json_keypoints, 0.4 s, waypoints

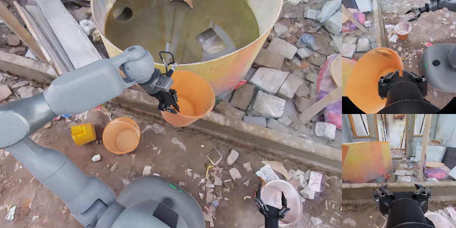R 419 -338 515, 93 25 -29, 26 -97 0, 97. L 437 170 691, 10 -44 -89, -99 -9 -7, 10. Camera 188 41 1411, 30 19 -94, 55 -84 0
{"right": {"points": [307.9, -367.9, 549.7, 403.6, -281.6, 515.3, 434.2, -394.1, 515.7]}, "left": {"points": [424.4, 222.2, 798.3, 421.7, 168.5, 689.9, 451.8, 171.1, 692.1]}}

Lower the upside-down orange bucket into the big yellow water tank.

{"left": {"points": [451.9, 265.9, 936.0, 487.0, 191.2, 848.3, 505.6, 196.6, 853.4]}}
